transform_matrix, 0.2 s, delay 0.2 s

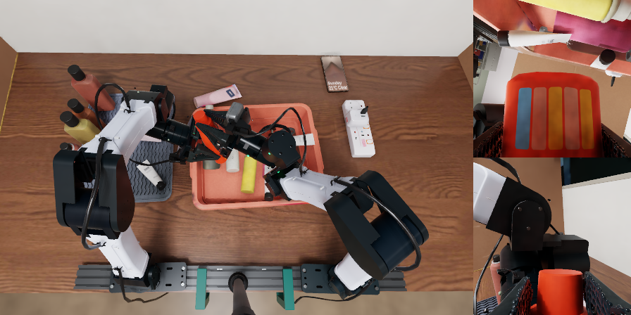R 347 97 277, 41 89 19, 91 -41 -4, 36. L 325 73 170, -15 -90 -42, 97 -6 -22, 57. Camera 53 30 802, 36 -1 -93, 1 -100 2
right matrix: -0.045 0.913 0.406 0.347 -0.187 -0.407 0.894 0.097 0.981 -0.036 0.189 0.277; gripper: 0.036
left matrix: -0.175 0.974 -0.146 0.325 0.437 -0.056 -0.898 0.073 -0.882 -0.221 -0.415 0.170; gripper: 0.057

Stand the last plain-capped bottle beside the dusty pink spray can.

right matrix: -0.045 0.913 0.406 0.346 -0.187 -0.407 0.894 0.094 0.981 -0.036 0.189 0.277; gripper: 0.065
left gripper: 0.016
